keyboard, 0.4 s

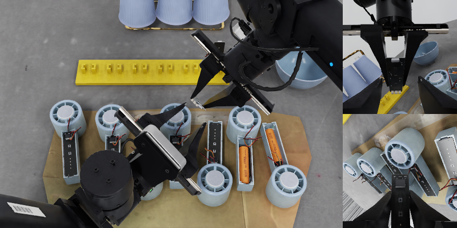R 48 562 403, -59 81 -6, 70 47 -53, 19. L 27 547 353, 63 0 78, 68 48 -55, 39. Camera 700, 0 83 55, 100 0 0

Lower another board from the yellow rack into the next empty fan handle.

R> d32 r3 s9 i12 q1 l7 x13 L> d7 w2 k9 e12 j4 x39
